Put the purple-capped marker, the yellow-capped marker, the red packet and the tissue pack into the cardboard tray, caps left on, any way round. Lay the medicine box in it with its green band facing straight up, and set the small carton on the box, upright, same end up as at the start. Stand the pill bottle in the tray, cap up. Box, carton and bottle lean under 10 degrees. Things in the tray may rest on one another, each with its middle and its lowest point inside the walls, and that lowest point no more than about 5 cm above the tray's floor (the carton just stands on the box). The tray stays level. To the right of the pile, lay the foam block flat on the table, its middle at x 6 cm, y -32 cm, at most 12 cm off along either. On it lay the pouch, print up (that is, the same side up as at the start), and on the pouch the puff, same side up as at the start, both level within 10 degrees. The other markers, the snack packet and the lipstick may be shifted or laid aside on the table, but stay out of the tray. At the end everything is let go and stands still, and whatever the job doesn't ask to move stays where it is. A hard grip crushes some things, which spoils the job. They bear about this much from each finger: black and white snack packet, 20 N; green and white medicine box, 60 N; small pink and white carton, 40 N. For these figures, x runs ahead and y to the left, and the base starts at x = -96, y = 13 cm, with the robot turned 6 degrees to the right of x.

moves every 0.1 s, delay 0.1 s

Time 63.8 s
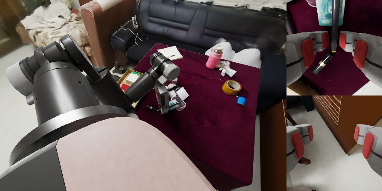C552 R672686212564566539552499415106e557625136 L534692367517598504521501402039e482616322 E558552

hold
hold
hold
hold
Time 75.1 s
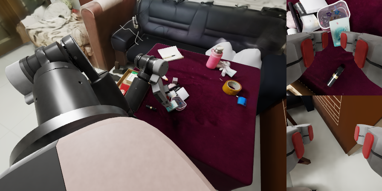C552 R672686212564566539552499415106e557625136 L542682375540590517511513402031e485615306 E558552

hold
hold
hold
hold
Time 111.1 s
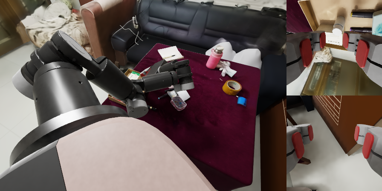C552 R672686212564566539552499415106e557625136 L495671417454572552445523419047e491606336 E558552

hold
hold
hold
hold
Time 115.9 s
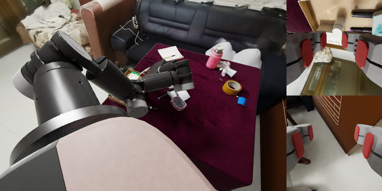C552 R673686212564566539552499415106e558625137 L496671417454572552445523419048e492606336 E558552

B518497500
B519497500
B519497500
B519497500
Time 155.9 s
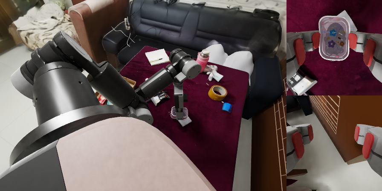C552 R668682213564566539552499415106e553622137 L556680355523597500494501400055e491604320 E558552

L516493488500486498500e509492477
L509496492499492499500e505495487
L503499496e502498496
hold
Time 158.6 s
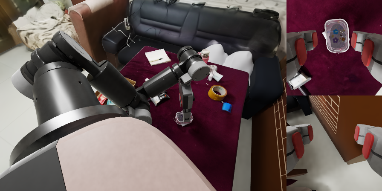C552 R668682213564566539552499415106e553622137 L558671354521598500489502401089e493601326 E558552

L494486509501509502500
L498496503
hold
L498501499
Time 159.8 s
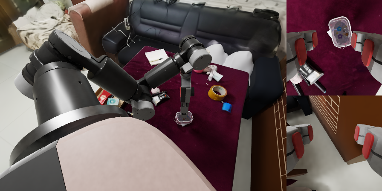C552 R668682213564566539552499415106e553622137 L556668358518598500477504403089e494598333 E558552

L491508522503512503500e496496517
L488509528504515504500e495494521
L484510533504517505500e493493526
L480511537504519505500e491491528
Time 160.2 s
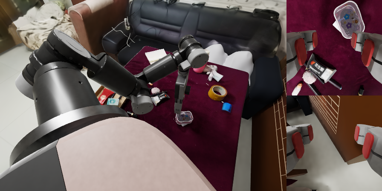C552 R668682213564566539552499415106e553622137 L551673369512599501455507411089e491596341 E558552

L476510541503519505500e489490529
L472509542502518506500e488487530
L470507543502517506500e487485530
L469504542501516505500e486486527
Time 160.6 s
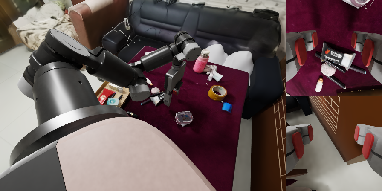C552 R668682213564566539552499415106e553622137 L540677386505600503431505428089e487591353 E558552

L467503541500514504500e485485526
L468501538500512503500e484486524
L469500534500511502500e484487521
L473499529499509501500e486488517
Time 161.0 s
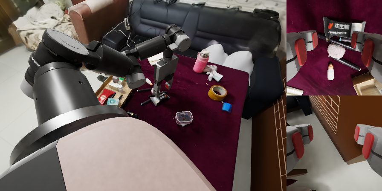C552 R668682213564566539552499415106e553622137 L527678402501600502417502444089e481585363 E558552

L477498524499506501500e489488514
L484497517500504500500e492491510
L490498510e495496505
L496500504e499497502
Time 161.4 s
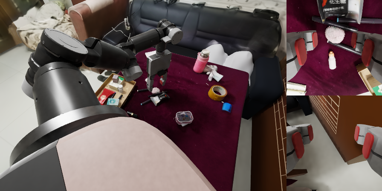C552 R668682213564566539552499415106e553622137 L520677410500600501414501450088e477582368 E558552

hold
hold
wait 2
L500510499500506500500e501501500
L499530497500515500500e499507497
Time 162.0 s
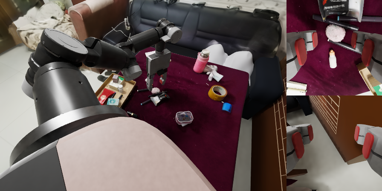C552 R668682213564566539552499415106e553622137 L521678410501600502412502453089e476582368 E558552

L497535496499516501500e499508497
L497518497499508501500e500502499
L499503499
hold
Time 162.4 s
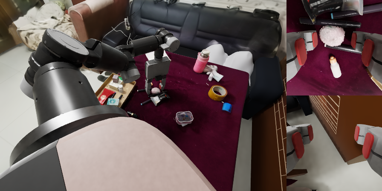C552 R668682213564566539552499415106e553622137 L519687409500600501406500466089e476584367 E558552

hold
hold
L501501500500500500494
L500502500500500500494
hold
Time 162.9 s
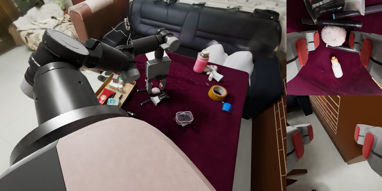C552 R668682213564566539552499415106e553622137 L519687409500600501406501466081e476584367 E558552

L500502500
L501502500
L500502500
L500502499
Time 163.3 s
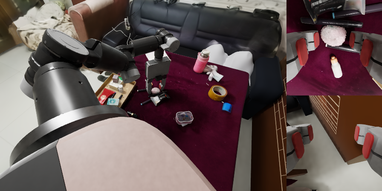C552 R668682213564566539552499415106e553622137 L519688410500600501406501466081e476584367 E558552

L500502500
L500502500
L500502500
L500502500
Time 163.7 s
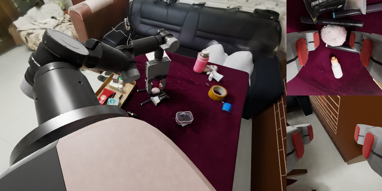C552 R668682213564566539552499415106e553622137 L519688410501600501406501466081e476584367 E558552

L500502500
L500502500
L500503500
L501502500
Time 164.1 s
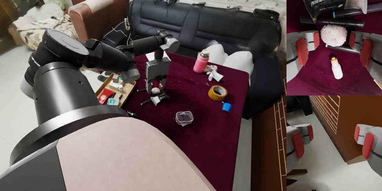C552 R668682213564566539552499415106e553622137 L519689410501600501406501466081e476584367 E558552

L500502500
L500502500
L500502499
L500500500
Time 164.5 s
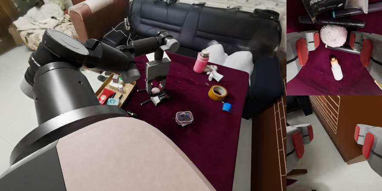C552 R668682213564566539552499415106e553622137 L519690410500600501406501466081e476584367 E558552

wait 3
L500501500500500500469
L500500500500500500469
hold
L500500500500500500505
hold
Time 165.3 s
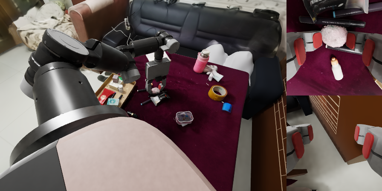C552 R668682213564566539552499415106e553622137 L519690410501600501406501466051e476584367 E558552

hold
L500497500
L500495500
L500488500
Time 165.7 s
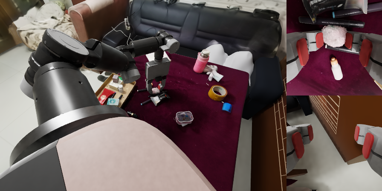C552 R668682213564566539552499415106e553622137 L519689409500600501406501466049e476584367 E558552

L500481500
L507473492499492497500
L513467484498485494500
L515466481498484493500
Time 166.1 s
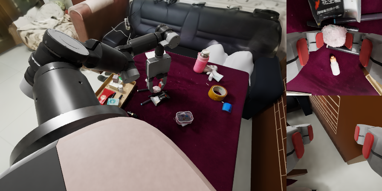C552 R668682212564566539552499415106e553622137 L522678405505600499410504456049e475585367 E558552

L514466480498484494500
L508480490499491496500
L504495498
L500501500
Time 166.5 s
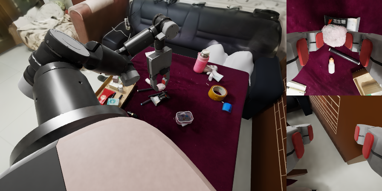C552 R668682213564566539552499415106e553622137 L525669401511599499418508443049e473588365 E558552

hold
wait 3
L503502495e504501497
L514507481500499501500e513506488
L527513465500499502500e523511477
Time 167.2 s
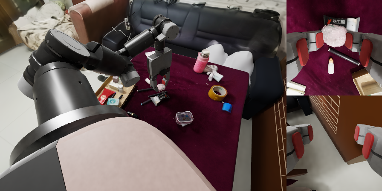C552 R668682213564566539552499415106e553622137 L527671398510599499419508442049e476590362 E558552

L538515449499499501500e531514466
L545513438e534515457
L548507431499498499500e533512452
L547500430500497498500e530508451
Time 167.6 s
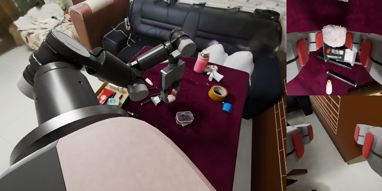C552 R668682212564566539552499415106e553622137 L545676374509600499421507439049e488595347 E558552

L541495438500497497500e524504454
L531493451499498497500e517501464
L519494469e510500477
L507497488e503500491
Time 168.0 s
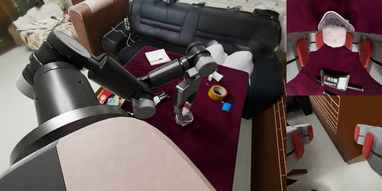C552 R668682212564566539552499415106e553622137 L559673352514599498423509437049e496596332 E558552

L501499498
hold
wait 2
L501502500500499499500
L500504500
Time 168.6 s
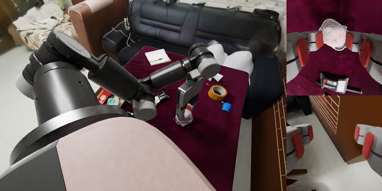C552 R668682213564566539552499415106e553622137 L559673352513599498423509437049e497596331 E558552

L499505500
L500504500
L500504500
L499503500e496502506
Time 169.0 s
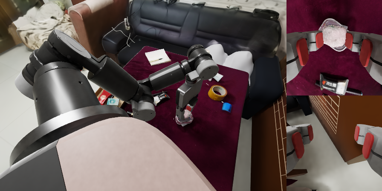C552 R668682213564566539552499415106e553622137 L559675352514599498423510436049e496597331 E558552

L499503500e496502507
L499503502
L500502501
L500502500
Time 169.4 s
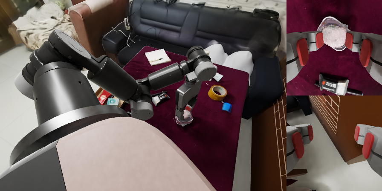C552 R668682213564566539552499415106e553622137 L559676353514599499424510436049e495598332 E558552

L500503500
L500503500
L500502500
L500502500
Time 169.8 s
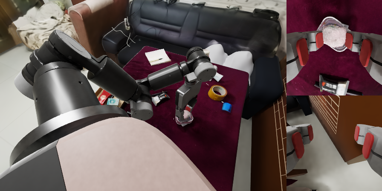C552 R668682213564566539552499415106e553622137 L559677353514599499424510436049e494598332 E558552

L499502500
L499503500e496502505
L500503500e496502505
L500502501
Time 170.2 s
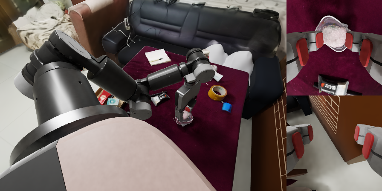C552 R668682213564566539552499415106e553622137 L559678353514599499423510436049e494599333 E558552

hold
hold
hold
hold
L500500500500499500535
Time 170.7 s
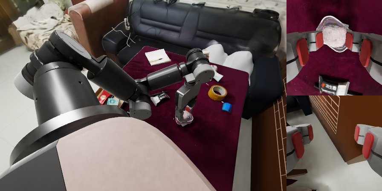C552 R668682213564566539552499415106e553622137 L559678353514599499423510436049e494599333 E558552

L500499500500499500535
L500499500500500500511
hold
L500497500
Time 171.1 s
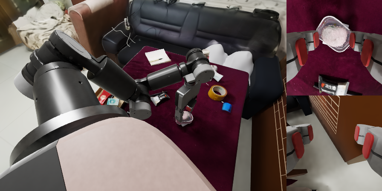C552 R668682213564566539552499415106e553622137 L559678353514599499424510436080e494599333 E558552

L500494500
L500486500
L500480500
L501475500
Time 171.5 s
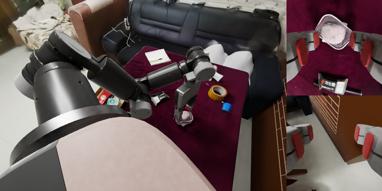C552 R668682213564566539552499415106e553622137 L558674353513599499424509436080e495597334 E558552

L501472500
L499470496
L497470491
L496470489
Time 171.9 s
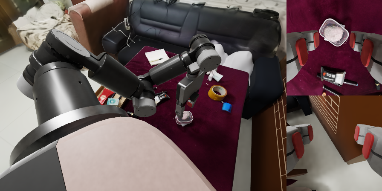C552 R668682213564566539552499415106e553622137 L557662351513599498424509436080e498593334 E558552

L495471490e506491502
L497470490e507490503
L496471490
L499483494
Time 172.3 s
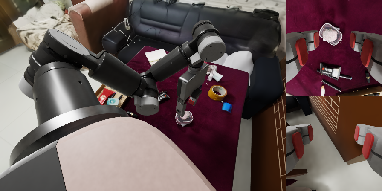C552 R668682213564566539552499415106e553622137 L554649347513599499424509435080e501590333 E558552

L501495498
hold
hold
hold
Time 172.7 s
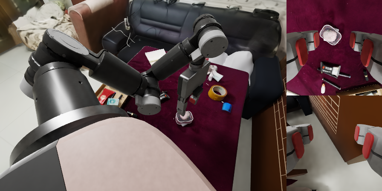C552 R668682213564566539552499415106e553622137 L555648346514599499424510436080e502588333 E558552

hold
hold
hold
hold
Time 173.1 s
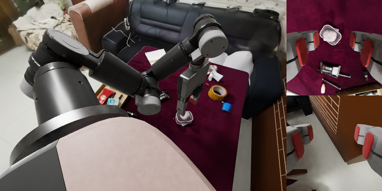C552 R668682213564566539552499415106e553622137 L555648346514599499424510436080e502588333 E558552

hold
hold
hold
hold
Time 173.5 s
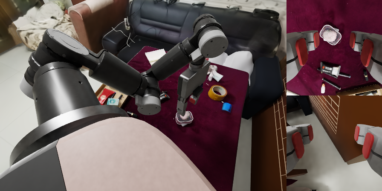C552 R668682213564566539552499415106e553622137 L555648346514599499424510436080e502588333 E558552

hold
hold
hold
hold
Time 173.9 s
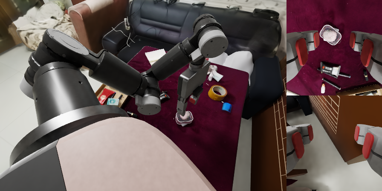C552 R668682213564566539552499415106e553622137 L555648346514599499424510436080e502588333 E558552

done
